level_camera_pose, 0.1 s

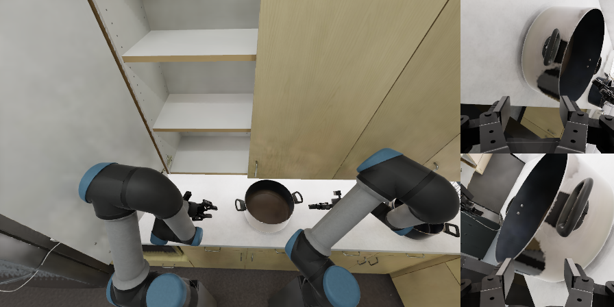R 443 998 499, -94 34 11, 35 80 49, 50. L -120 927 440, 76 62 18, 54 -76 35, 50. Camera 1161, -2 73 68, 100 2 0
R611750375406534511535580549050 L470732360576562518554424535050

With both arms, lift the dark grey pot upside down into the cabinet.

R613751377405527515531586541050 L473735363578558521551420531050
